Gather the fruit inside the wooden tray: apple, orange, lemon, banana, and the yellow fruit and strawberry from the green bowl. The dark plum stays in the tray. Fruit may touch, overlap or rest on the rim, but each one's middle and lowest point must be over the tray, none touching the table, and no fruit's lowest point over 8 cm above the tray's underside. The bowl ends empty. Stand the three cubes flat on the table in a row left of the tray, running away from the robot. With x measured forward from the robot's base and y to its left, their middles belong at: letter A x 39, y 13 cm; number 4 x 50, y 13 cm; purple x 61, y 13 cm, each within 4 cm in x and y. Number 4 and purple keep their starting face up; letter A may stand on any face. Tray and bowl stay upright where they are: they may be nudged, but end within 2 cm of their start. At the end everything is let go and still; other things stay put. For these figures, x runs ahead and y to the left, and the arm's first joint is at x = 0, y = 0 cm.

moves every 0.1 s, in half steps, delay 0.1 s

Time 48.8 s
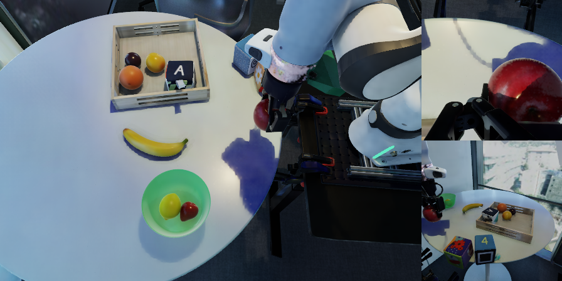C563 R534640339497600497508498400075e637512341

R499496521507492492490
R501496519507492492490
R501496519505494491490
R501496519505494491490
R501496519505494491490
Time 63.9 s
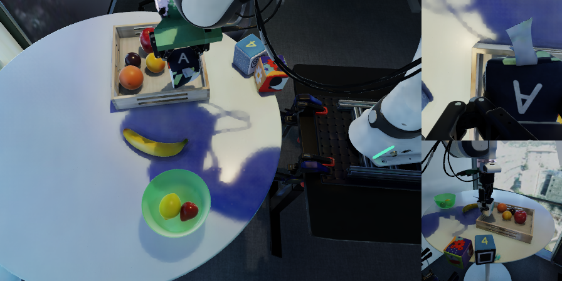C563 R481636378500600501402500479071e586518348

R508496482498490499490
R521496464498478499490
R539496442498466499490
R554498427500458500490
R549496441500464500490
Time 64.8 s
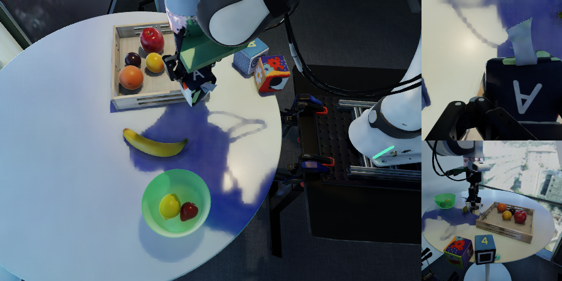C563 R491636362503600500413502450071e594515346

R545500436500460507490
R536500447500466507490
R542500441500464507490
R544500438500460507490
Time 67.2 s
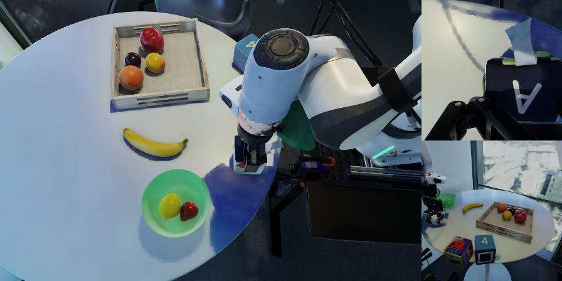C563 R523654320502600501493502400071e609511340

R484520491498502503517
R484510491497502505517
R483506490497502505510
R484482491
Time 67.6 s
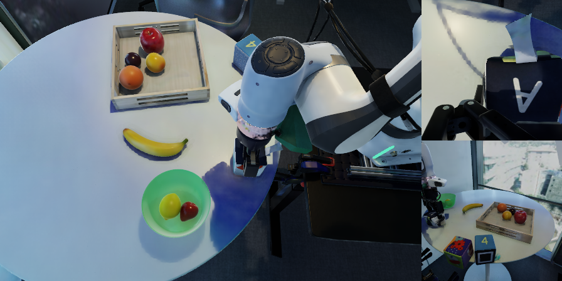C563 R523656320502600501494502400087e607511339

R484460491
R466424494498504503500
R448394497496506502500
R424402504496508502476
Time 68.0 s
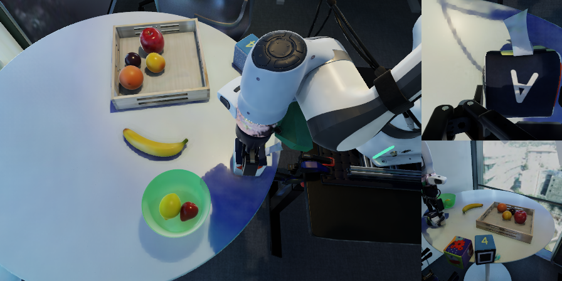C563 R521651320501600501494501400088e609511340

R408424511497510501476
R400452516497512501478
R420480513498510499489
R416498513498508496500
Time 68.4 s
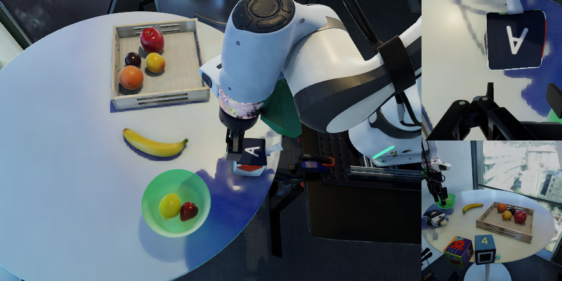C563 R510638321498600501490501400064e611511341

R407508513499510495500
R391508515499510495500
R407510513498508496500
R404512513499508497500
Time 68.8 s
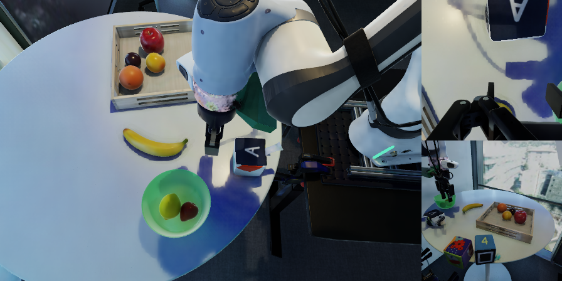C563 R500637323499600501487500401064e603512340

R401512511499510497500
R392510513499510497500
R410510512499510497500
R405514511498510496500
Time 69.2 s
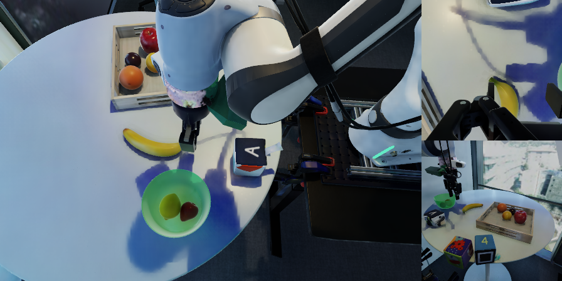C563 R488637325499600501484501401064e594515339

R402516512498510496500
R401516511498512496500
R414516508498510496500
R423518506497510498500
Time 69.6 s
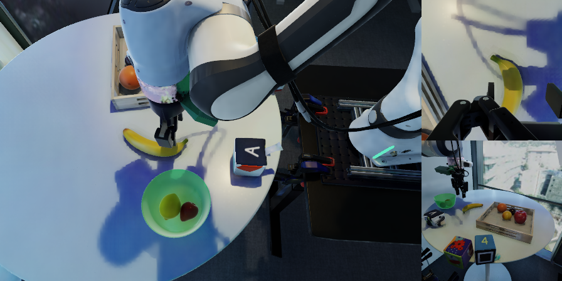C563 R477637327499600501481501402064e585518338

R432518502497510498500
R439516501497510498500
R447516499497510498500
R453516498497510498500
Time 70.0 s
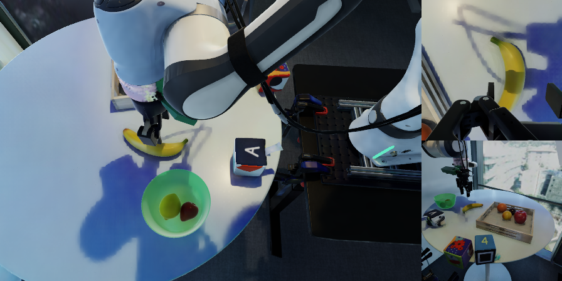C563 R470638329499600502480501402064e579522338

R460514497497510498500
R464516498497510498500
R467518497497510498500
R467520497495510497500
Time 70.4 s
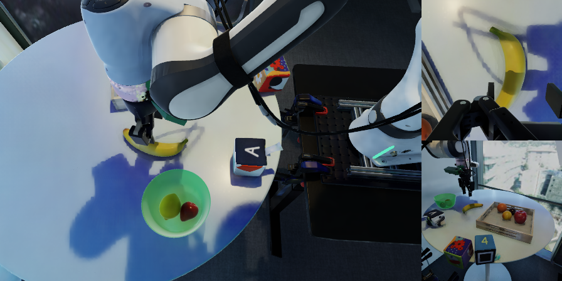C563 R466639329499600502479502402064e576524338

R469520498495510497500
R473518495495510497500
R478516494497508498500
R482514492497508498500
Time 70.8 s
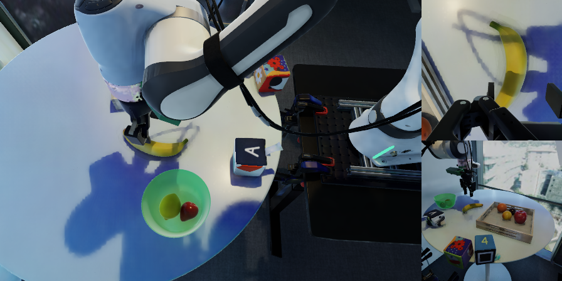C563 R464640330500600502478502402064e574525338

R485512494497508498500
R486510492497508498500
R486510492496508500500
R486512492496508500500
R486512492496508500500
R486512492496508500500
R486512492496508500500
R486512492496508500500
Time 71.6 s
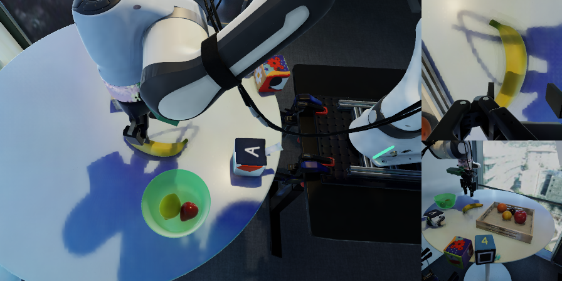C563 R463640330500600502478502402064e573526338

R487510495497508498500
R490508497
R494504499
hold
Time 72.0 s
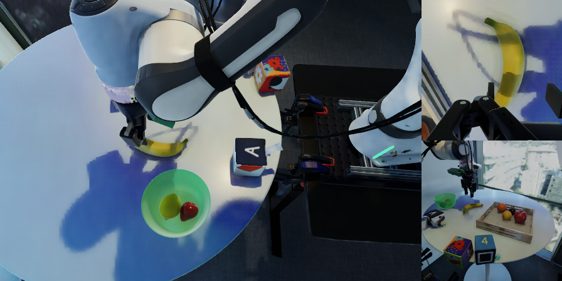C563 R462641329500600500475500403064e572527338

hold
hold
hold
hold
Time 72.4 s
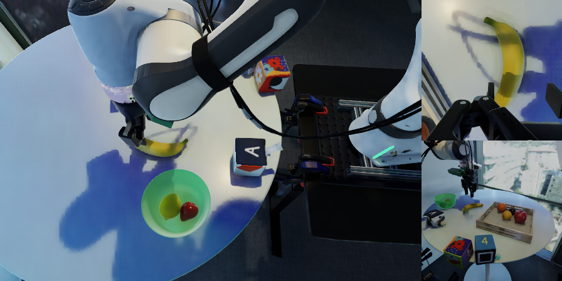C563 R462641329500600500475500403064e571527338

hold
hold
hold
hold
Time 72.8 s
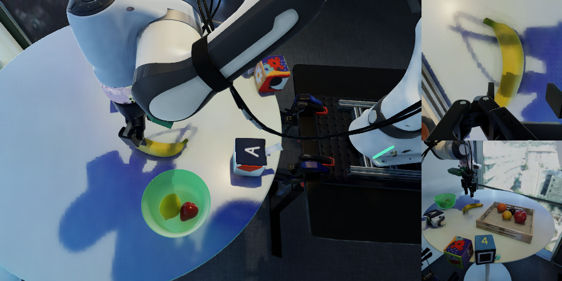C563 R462641329501600500475500403064e571527337

hold
R501518498
R502534497500498500500
R502556497
R500570496501496503500
R498580496500496504500
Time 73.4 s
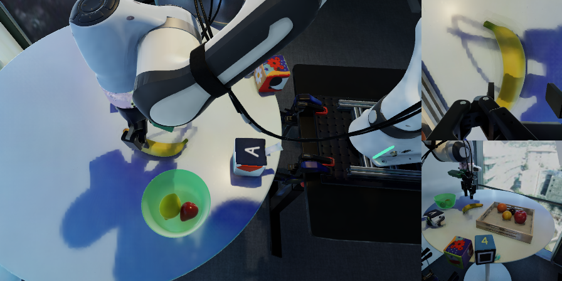C563 R463647329503600500475501403064e569529337

R499584497499496506500
R501574498499496506500
R501562498499496506500
R501548498499496506500
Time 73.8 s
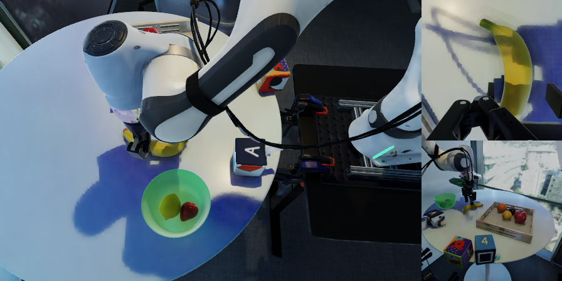C563 R462658329503600501475501403064e565533336

R499538497499496506500
R502530497497496505500
R502526497497496505500
R502522497497496505500
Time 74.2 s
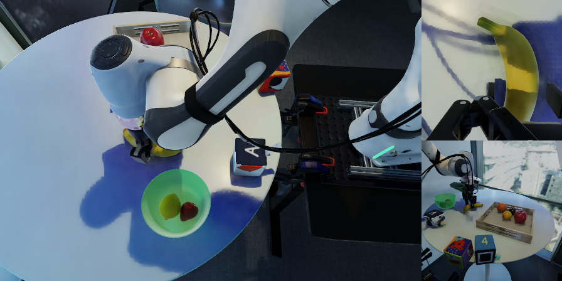C563 R462664329503600501475502403064e562535336

R500518496499496506500
R500512496499496506500
R500508496499496506500
R501506498499496506460
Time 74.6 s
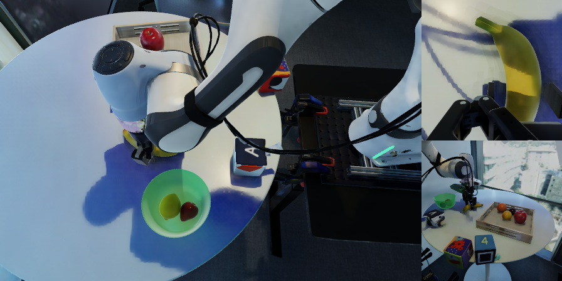C563 R462666328503600501475501403064e562536336

R501504498497496505460
R501504498497496505460
R501504498497496505462
R501502498499496506472
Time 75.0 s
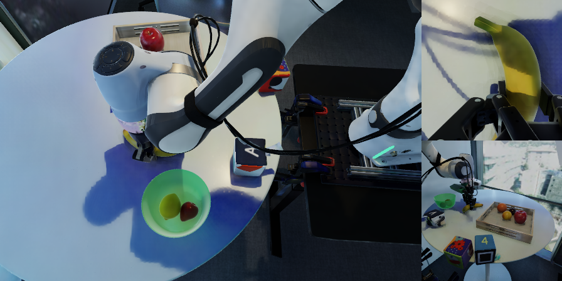C563 R462666328502600501475501403038e562536335

R503504499500496504477
R502478501500496504477
R503452502500496504477
R509422524500486504490
R516396544498478503490
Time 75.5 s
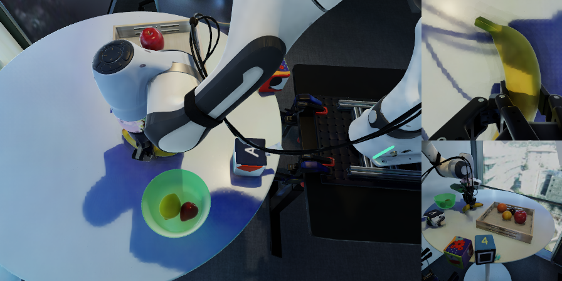C563 R462664328502600501475501403035e562536336

R520412544499478502490
R524438535499484502490
R525470517499488502490
R526490506500490500490
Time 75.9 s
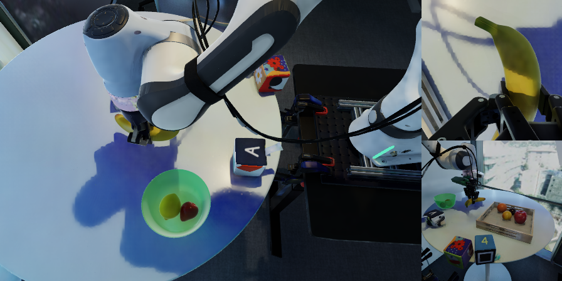C563 R461653333500600500481500402035e566531338

R524498503500492500490
R521496503500492500490
R519494504500492500490
R517492503499492502490
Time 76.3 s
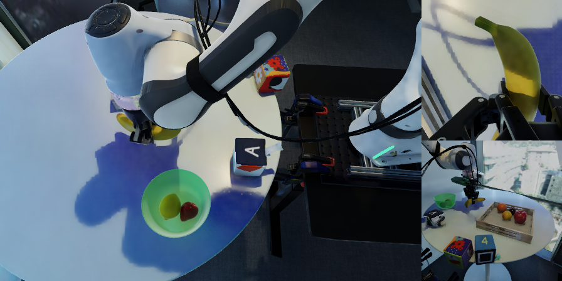C563 R462653334501600500481500402035e567531338

R517492503499492502490
R517492503499492502490
R517492503499492502490
R517492503499492502490
R515492502
R511492502
R503494502
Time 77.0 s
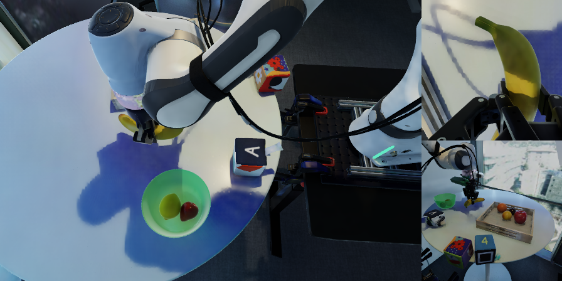C563 R464653334501600500484500401035e568530338

hold
R497500501
R495502501
R493504500
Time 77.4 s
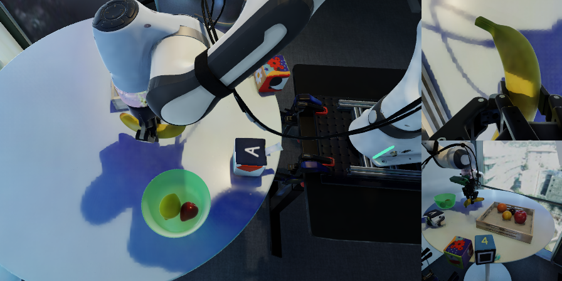C563 R465652334501600499485500401035e570529339

R493504500
R492504502
R492504502
R492504502
R492504502
R494486510502490501490
R496470519502480501490
R505466547502468501490
R513468573503458499490
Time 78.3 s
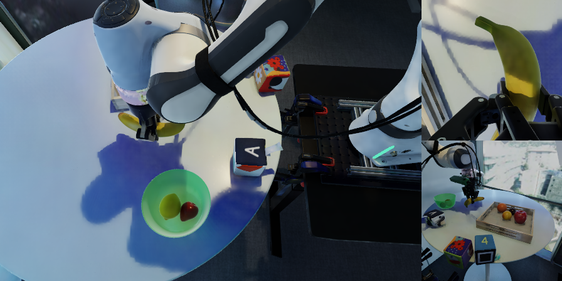C563 R464650335500600499491499400035e570528340

R519480567504466498490
R524488574502464497490
R528494575502460497490
R523496560502466497490
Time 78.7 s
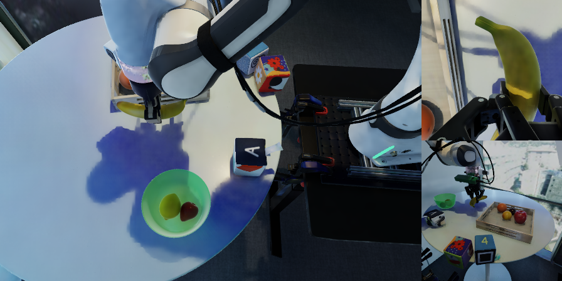C563 R466647346499600499510499400035e573526343

R523496567502464497490
R523494571502460497490
R518494557503468499490
R519496567503464499490
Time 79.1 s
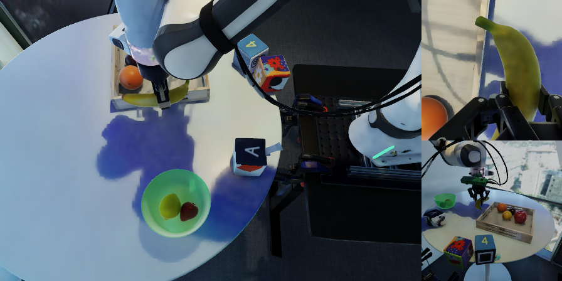C563 R469647356500600499528499404035e574525347

R520496572503460499490
R516496560503466499490
R517500570503464499490
R516502575503460499490
